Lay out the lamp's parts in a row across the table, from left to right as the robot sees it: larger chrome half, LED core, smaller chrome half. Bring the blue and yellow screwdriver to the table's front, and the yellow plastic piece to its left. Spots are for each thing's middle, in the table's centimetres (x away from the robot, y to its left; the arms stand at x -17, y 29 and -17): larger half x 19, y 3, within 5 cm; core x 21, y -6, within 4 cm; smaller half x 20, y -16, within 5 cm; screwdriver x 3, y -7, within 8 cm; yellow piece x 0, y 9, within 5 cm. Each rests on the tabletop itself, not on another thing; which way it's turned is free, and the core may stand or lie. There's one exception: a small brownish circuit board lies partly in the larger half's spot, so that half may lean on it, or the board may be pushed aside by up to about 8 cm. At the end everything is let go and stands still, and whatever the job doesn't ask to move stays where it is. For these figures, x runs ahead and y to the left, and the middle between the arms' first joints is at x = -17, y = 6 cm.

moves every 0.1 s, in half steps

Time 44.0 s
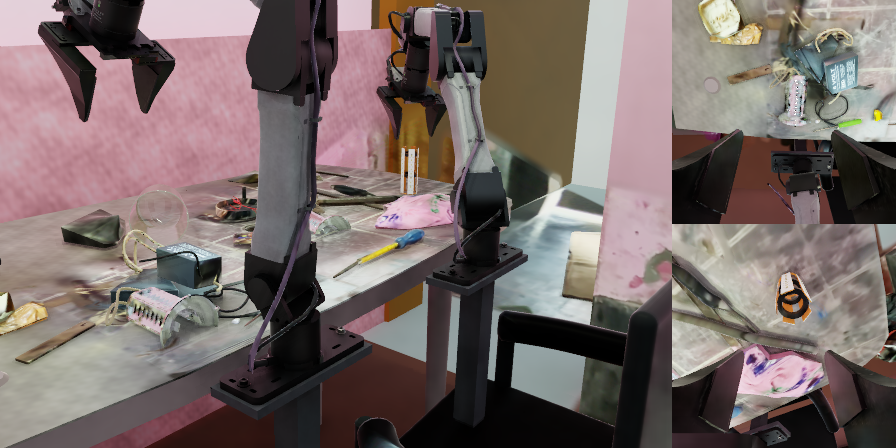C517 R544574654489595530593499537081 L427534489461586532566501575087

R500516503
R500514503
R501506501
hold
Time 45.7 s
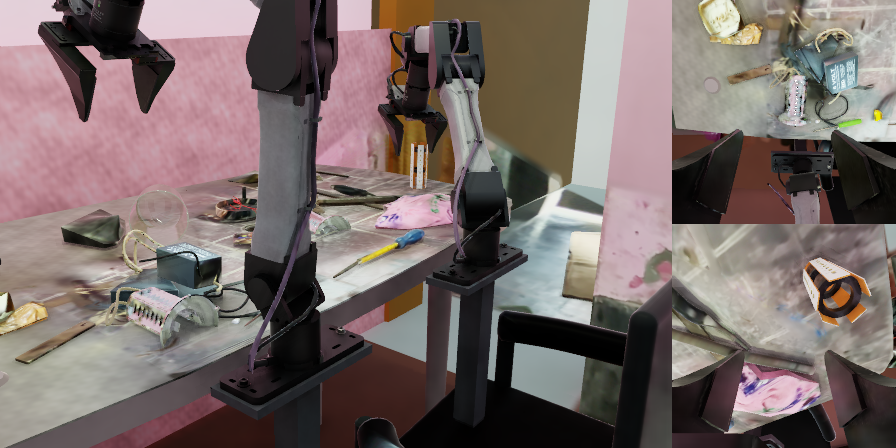C517 R546585659488596527592500539081 L427534489461586532566501575087

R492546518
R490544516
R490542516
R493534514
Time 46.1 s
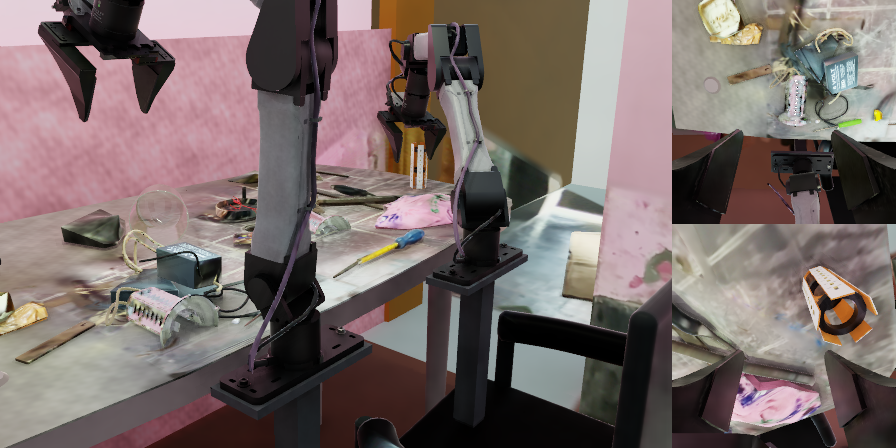C517 R545589660488595527592500539081 L427534489461586532566501575087

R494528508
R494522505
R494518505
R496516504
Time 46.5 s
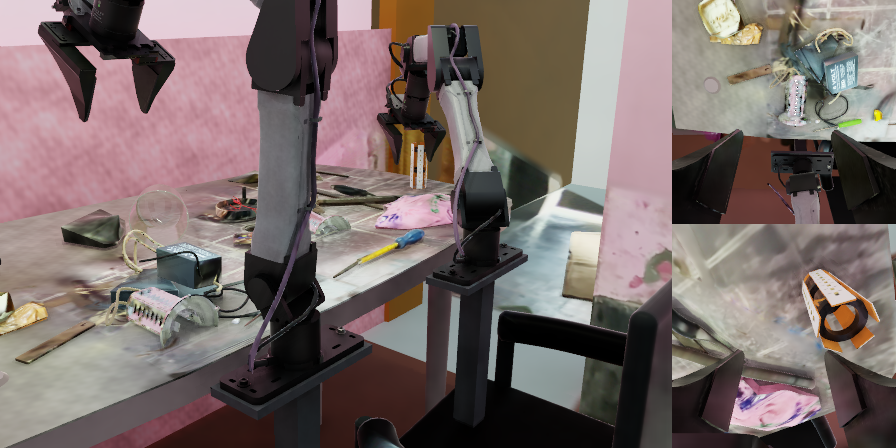C517 R545590661488595528592500539081 L427534489461586532566501575087

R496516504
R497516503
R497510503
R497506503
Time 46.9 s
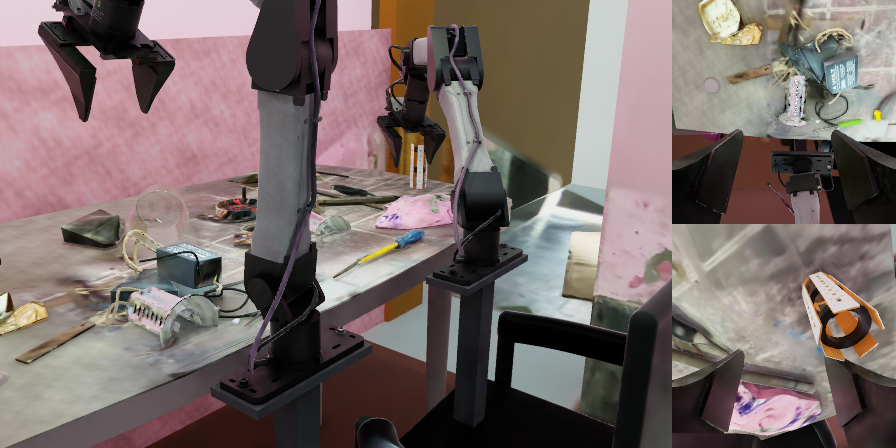C517 R545592661488595528592500539081 L427534489461586532566501575087

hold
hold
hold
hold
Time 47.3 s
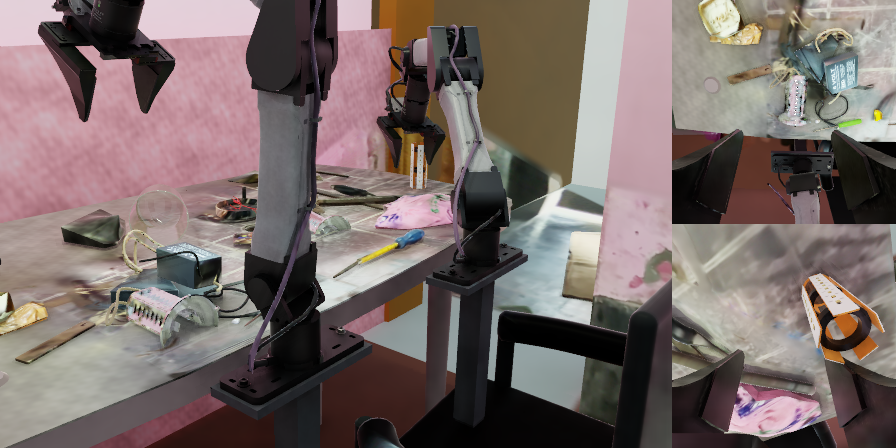C517 R545592662488595528592500539081 L427534489461586532566501575087

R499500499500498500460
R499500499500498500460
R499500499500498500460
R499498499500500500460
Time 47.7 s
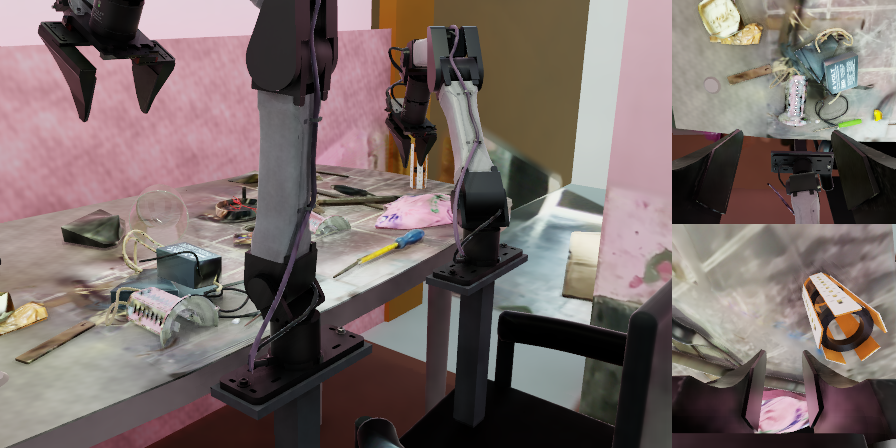C517 R545593661488595528592500539025 L427534489461586532566501575087

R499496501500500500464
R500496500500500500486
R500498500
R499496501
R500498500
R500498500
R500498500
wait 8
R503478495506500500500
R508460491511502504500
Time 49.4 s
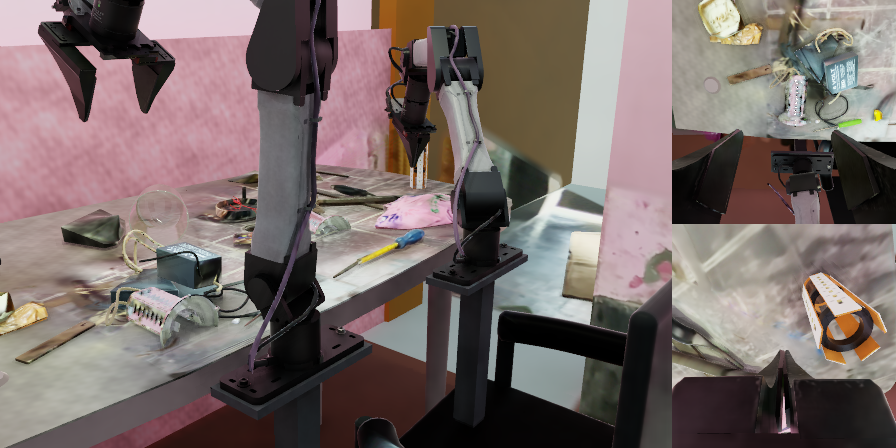C517 R545593661488595527592500539000 L427534489461586532566501575087

R520432490519506507500
R532396493533508511500
R541380520543510513540
R553384541549512513540
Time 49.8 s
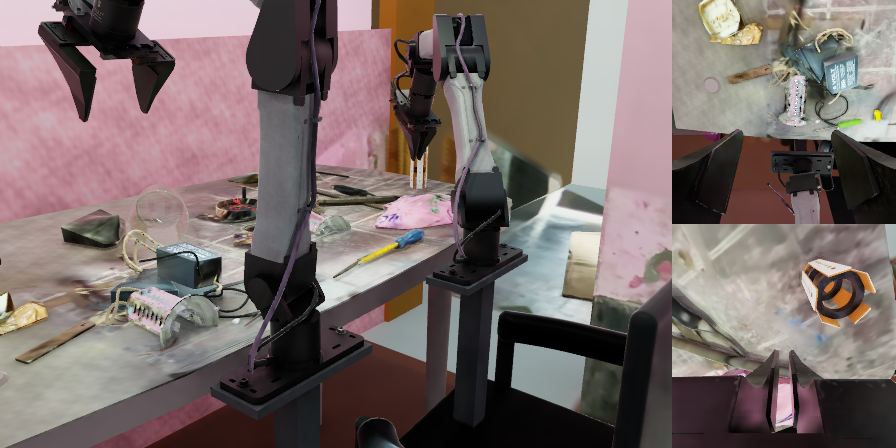C517 R548585659485593535593501537024 L427534489461586532566501575087

R551418551542510511540
R540456542529508509538
R523472525518504505534
R512474516515502502517
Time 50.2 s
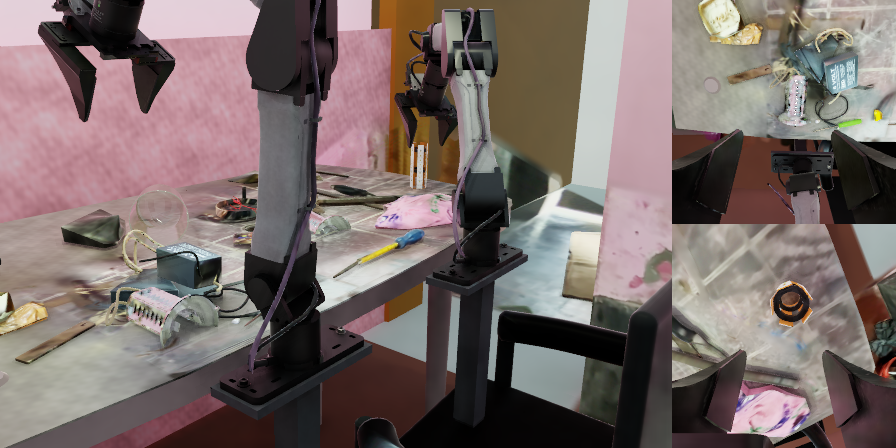C517 R552581664484588545594500534077 L427534489461586532566501575087

R508476512513500502500
R509478510513500502500
R509478508511502501500
R511478506511502501500
